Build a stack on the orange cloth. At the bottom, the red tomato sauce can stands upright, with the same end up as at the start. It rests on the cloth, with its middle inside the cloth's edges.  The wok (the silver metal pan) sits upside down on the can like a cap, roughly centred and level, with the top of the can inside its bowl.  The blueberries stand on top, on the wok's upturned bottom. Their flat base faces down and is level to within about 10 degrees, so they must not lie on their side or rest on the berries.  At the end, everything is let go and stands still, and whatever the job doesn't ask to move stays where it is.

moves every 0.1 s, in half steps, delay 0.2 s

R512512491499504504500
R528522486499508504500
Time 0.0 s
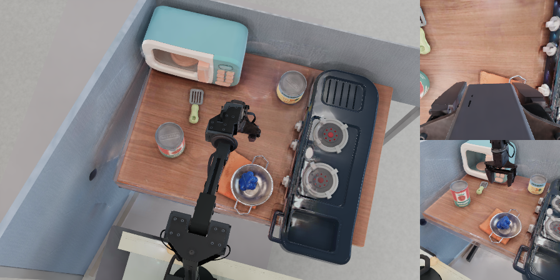C575 R516793331511599506404509526056

R540538476498510508500
R554546471498514508500
R545536475499514506500
R537532480499512504500
R535532483499510504500
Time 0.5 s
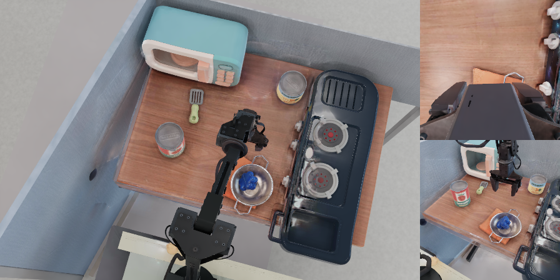C575 R521800327505600502405504530056

R533532483499510506500
R532528485501510504500
R523516491502508500500
R518514492500506500500
R518514494
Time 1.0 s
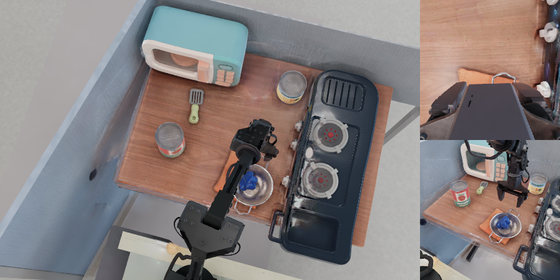C575 R526806323501600501406500535056

R518516494502506502500
R518516494502506502500
R518516494
R518516494502506500500
R516514493502506500500
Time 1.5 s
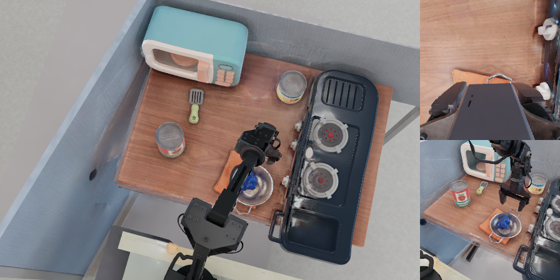C575 R527809322499600500407499535056

R513508495
R511504498
R511502498
R511502498
R511502498
R506502499
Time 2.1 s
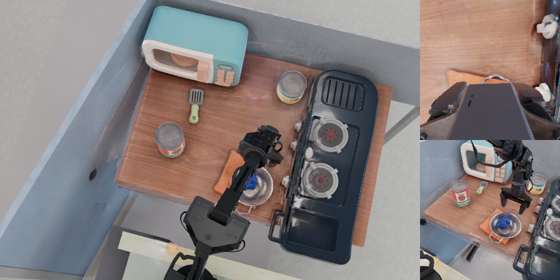C575 R528811322498600500407498537056

R504502501
hold
hold
hold
hold
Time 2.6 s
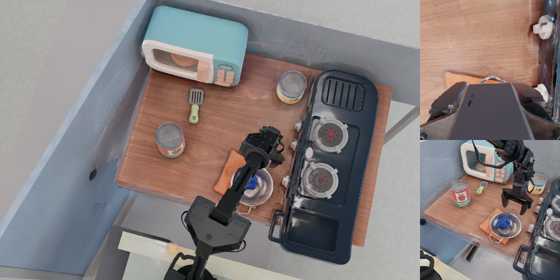C575 R529811321499600501407498538056

R500504498
R502512498
R500514498
R500514498
R500514498
R500516498
R500512498
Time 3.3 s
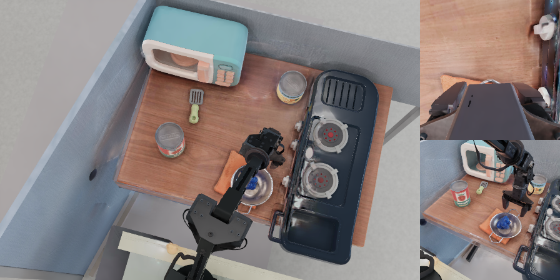C575 R530814321499600501407499538056

R500512498
R500512498
R500514498
R500508498
hold
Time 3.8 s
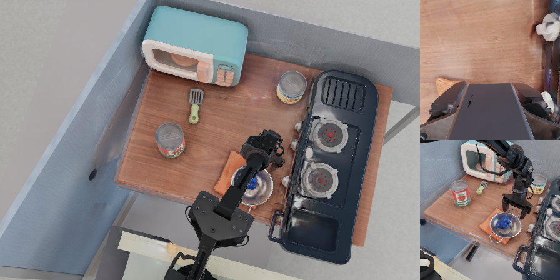C575 R530817321499600501407499538056

hold
hold
R500500500498500502460
R500500500498500502460
R500498500500500500460
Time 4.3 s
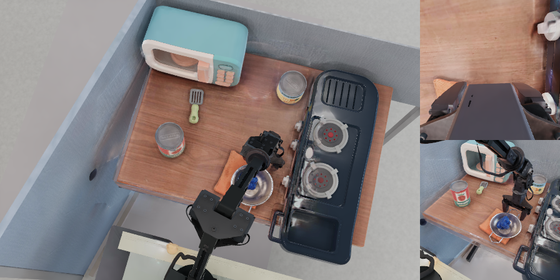C575 R530818321499600501407499538043

R500500500500500500465
R500500500500500500465
R500498500500500500465
R500488502
R499478504
R496468509500504500490
R494462515500506500490
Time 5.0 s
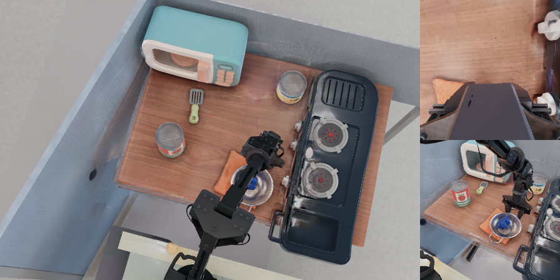C575 R530818320498600499407498538036

R493462537500514498490
R488468555502524498490
R485482566502528498490
R475494574498530498490
R473500555498516500490
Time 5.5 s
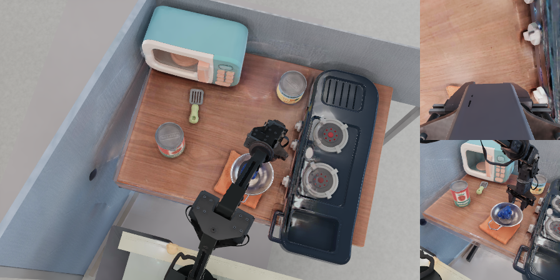C575 R532810326498600501415498553036

R473506557498514500490
R474510562496522499490
R477510556498516498490
R473516545498510500490
R477518540498510500490
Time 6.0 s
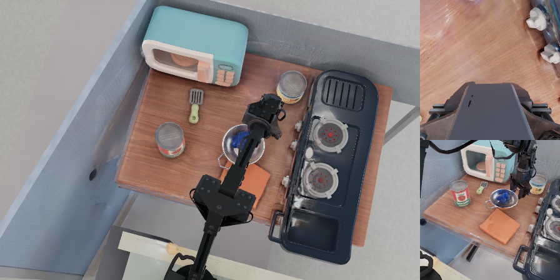C575 R529812342498600501432498573036

R477518536498508498490
R477514528498504498490
R479512520498500500490
R482512516498500500490
R482514514
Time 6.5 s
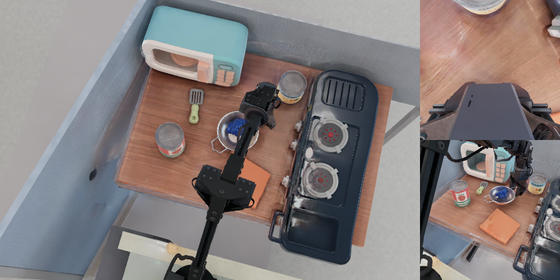C575 R528815348498600500438498579036

R480512514498500498490
R481508512
R481508512
R483510511
R484508509
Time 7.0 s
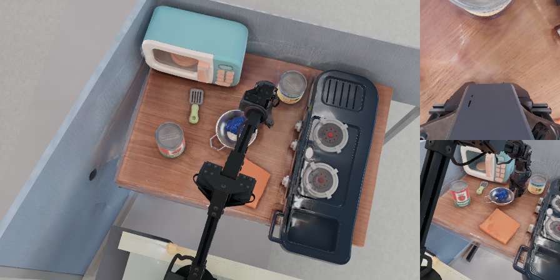C575 R528819349497600499440499580036

R484502509
R483498511
R484496509
R484496509
R483496511
R486498507
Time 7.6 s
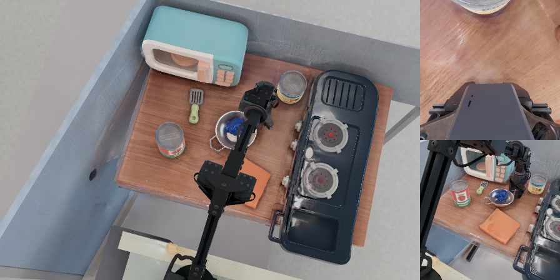C575 R528820349497600498440500580036

R493496505
hold
hold
hold
R502500500500502500522
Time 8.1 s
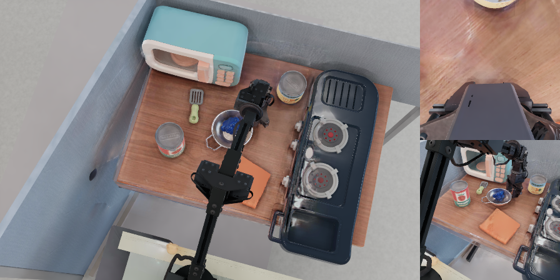C575 R525820350497600498439500579036

R502500500500502500522
R500500500500500500518
hold
hold
hold
hold
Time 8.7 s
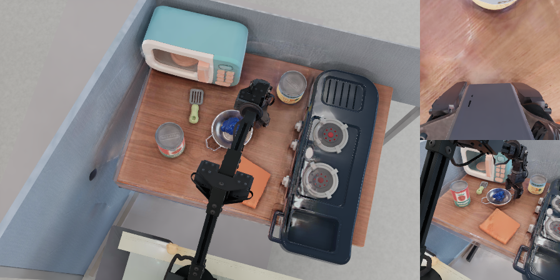C575 R526820350498600498440500580055

R498480500
R498460498
R491434496500494500500
R482412496502488500500
R461408491502478498500
R442414487502470498500
R428438482502466500500
R421462478500468502500
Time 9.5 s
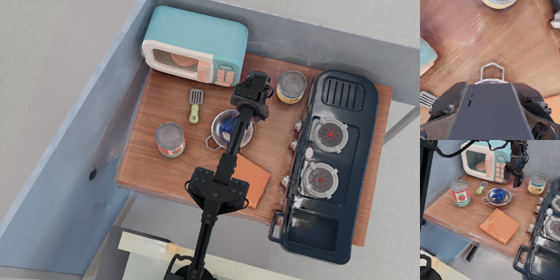C575 R521801350499600502432498573055

R430478476498472502500
R429486478498474502500
R425492477500472502500
R419496475500472500500
R446496486500480500500
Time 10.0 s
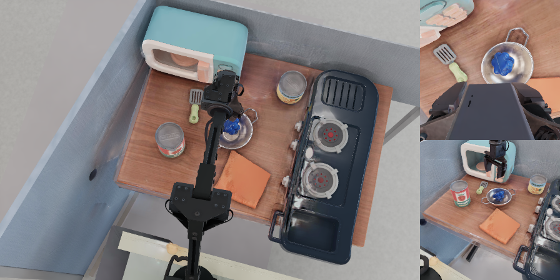C575 R504795344498600499417499556055

R446498486500480500500
R437500479500478502500
R425500477500472500500
R446498486502480500500
R450504485500482500500
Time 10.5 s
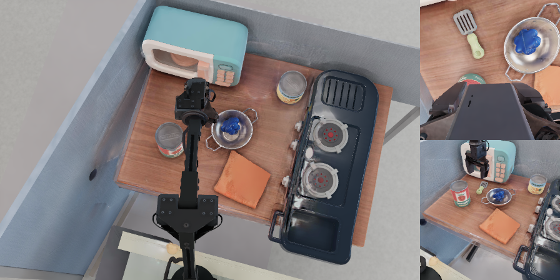C575 R489795340498600499409499542055

R451510483500482500500
R449512482500482500500
R452508485500484500500
R471504491500490502500
R479508493500492500500
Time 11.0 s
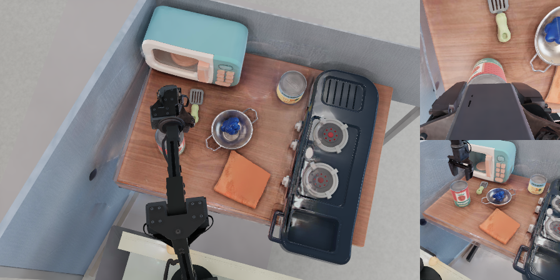C575 R478797337499600499405499530055

R481510492
R479510491500494500500
R481508492500492500500
R483508492
R485508493
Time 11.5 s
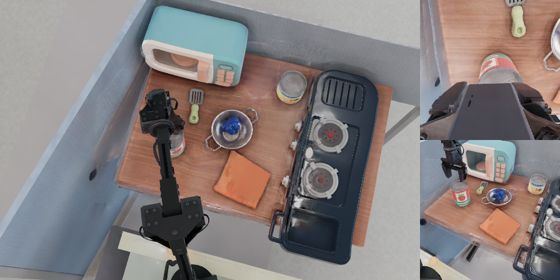C575 R473799335499600499403499525055

R485508494500494500500
R487508495
R493506494
R497504495
R499504496
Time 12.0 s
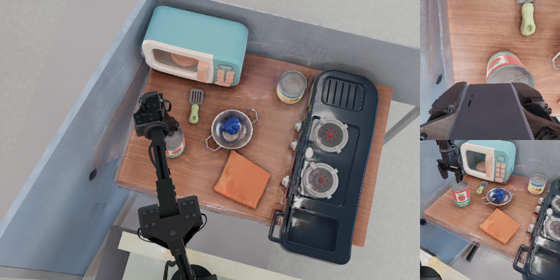C575 R471799335498600500403499523055

R500504498
hold
R498502498
hold
R497506497500500500471
R495510495500500500471
R495514495498500502483
R495514495
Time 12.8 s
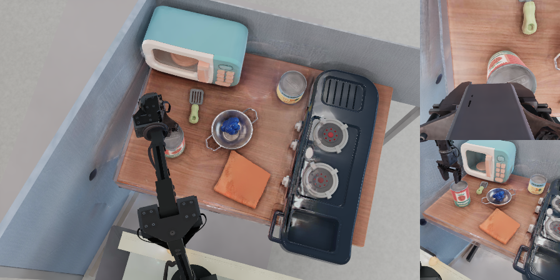C575 R470801334498600500402499522029

R497512497
R497514497
R496514499
R498518498
R498516498
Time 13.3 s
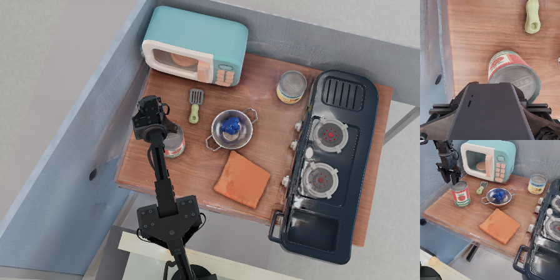C575 R470803334498600500402498522027

R497510497
R498506498
R498506498
R498504498
R500500500500500500500
R500500500
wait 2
R500500500500500500473
R500500500500500500473
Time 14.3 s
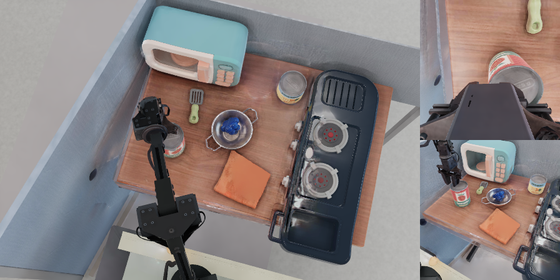C575 R470804334498600500402498522027

R500502500500500500487
R500502498500500500493
R500502500500500500493
R500502500500500500493
R504482499500496500493
R506464499500492500493
R513444497500488500493
R522428495500482500493
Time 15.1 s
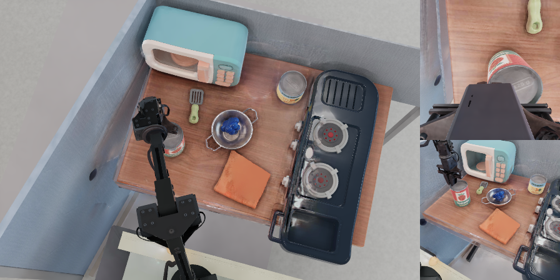C575 R470804333499600499402499521008

R542430487502478502493
R558442478503476503493
R549462484504490501493
R558478478502492500493
R567488466500482500493
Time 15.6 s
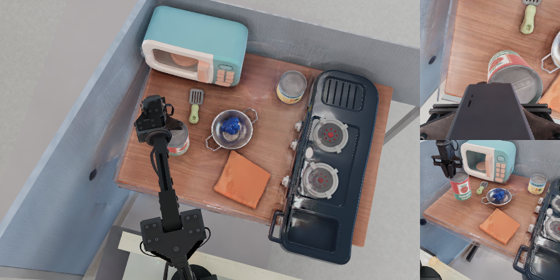C575 R474792330498600500400498500008

R574486464502484500493
R578486464502486500493
R576488462504484501493
R576490464504486501493
R576490462504486501493
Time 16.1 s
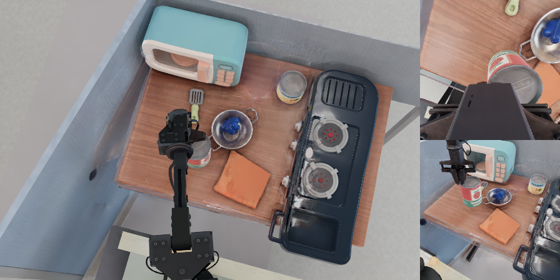C575 R487792321499600496402498479008

R577490460506484501493
R575492460504486501493
R570500463504488501493
R563508467504488501493
R551506475504492501493
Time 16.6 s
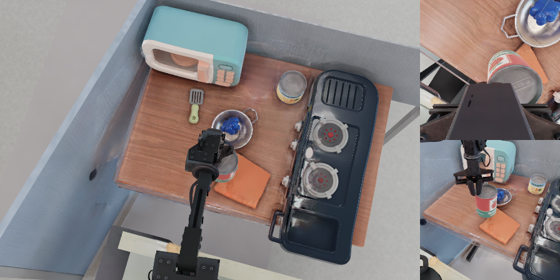C575 R503792310498600496410497457008

R539512482504496501493
R527516488504498499493
R521518490504500501493
R520514492502498500493
R516506493
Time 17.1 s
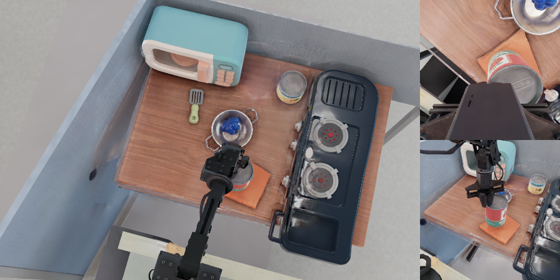C575 R509796307498600497414497450008

R513506497
R513508497
R513512497502500500493
R513512497
R513512495
